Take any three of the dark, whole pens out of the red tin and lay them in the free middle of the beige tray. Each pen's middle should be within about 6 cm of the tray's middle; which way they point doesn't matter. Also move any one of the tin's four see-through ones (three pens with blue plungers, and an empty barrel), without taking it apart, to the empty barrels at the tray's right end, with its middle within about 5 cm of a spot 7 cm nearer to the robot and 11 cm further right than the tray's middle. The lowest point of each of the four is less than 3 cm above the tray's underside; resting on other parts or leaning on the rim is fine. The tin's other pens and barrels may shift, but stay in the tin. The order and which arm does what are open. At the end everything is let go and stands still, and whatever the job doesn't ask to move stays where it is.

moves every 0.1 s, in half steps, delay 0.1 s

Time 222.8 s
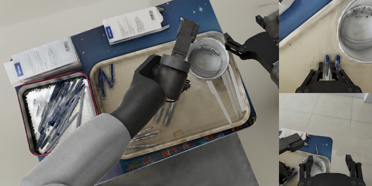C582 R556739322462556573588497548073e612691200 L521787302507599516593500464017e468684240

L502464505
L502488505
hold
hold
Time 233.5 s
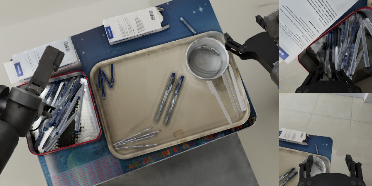C582 R556739322462556573588497548073e612691200 L440778286492598516589514457015e422665215

L483538494483510500500
L489534502
L496530499
L500524496
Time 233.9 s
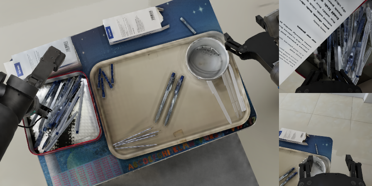C582 R556739322462556573588497548073e612691200 L438785285493600506587509451015e426666223

L499516497
L499512497
L503510497500500500494
L504508495500500500494
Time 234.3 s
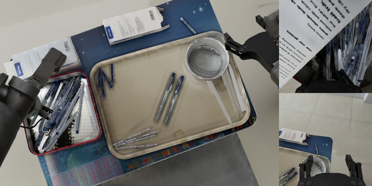C582 R556739322462556573588497548073e612691200 L438788285493600506587509451015e428667224

L504504495500500500492
L503502499500500500494
L503492499500500500495
L503482499500500500495
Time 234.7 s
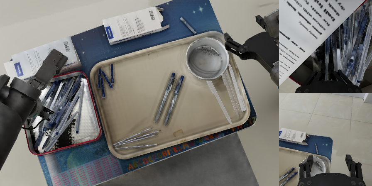C582 R556739322462556573588497548073e612691200 L438788284493600506586509451006e427667223

L504454501500500500495
L504432501500498500504
L505424504
L507424503
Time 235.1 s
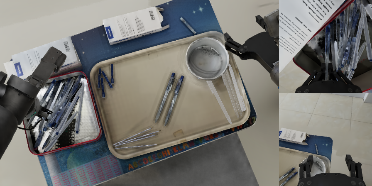C582 R556739322462556573588497548073e612691200 L439778283493600505587509451006e424663221

L505454504
L502486507
L502500501
hold
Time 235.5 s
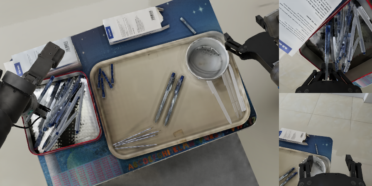C582 R556739322462556573588497548073e612691200 L439771284493600505587509451006e421660219

L529502502501498498500
L560502505
L579502506500498496500
L578502508498496495500
L574502508498496495500
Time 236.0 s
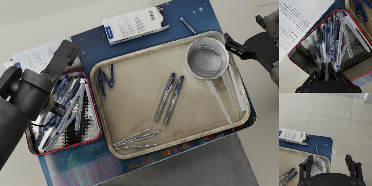C582 R556739322462556573588497548073e612691200 L450771285494600505588508453006e424664220

L574502506500496496500e523516525
L574504506499496497500e524512528
L572502508499498497500
L572502508499496497500
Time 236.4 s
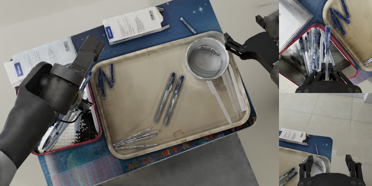C582 R556739322462556573588497548073e612691200 L465771286496600504590505456006e429668225

L570504507499494497500
L574504506500496496500e529510530
L573504506500496496500e529502536
L563502509500496500500
